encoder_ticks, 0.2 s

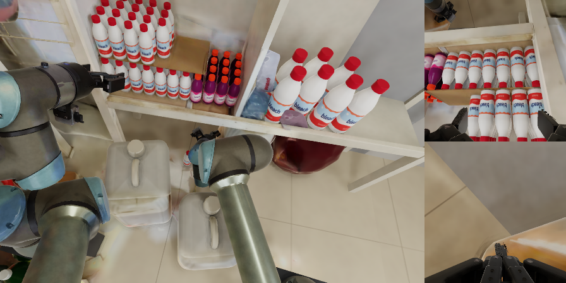R joints 120 0 75 -211 -119 -209, 653 7 116, 79 -10 -61, 42 -63 65, 0. L joints -61 -35 -152 -32 65 17, 376 309 713, 82 -1 -57, -1 100 -3, 88. Camera -6 -8 1201, 49 0 -87, 25 -96 14
3418,2051,2897,-351,695,-332,0,1354,1649,315,1688,2792,2236,88

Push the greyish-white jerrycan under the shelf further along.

3403,2047,2908,-364,701,-341,0,1354,1649,315,1688,2792,2236,88
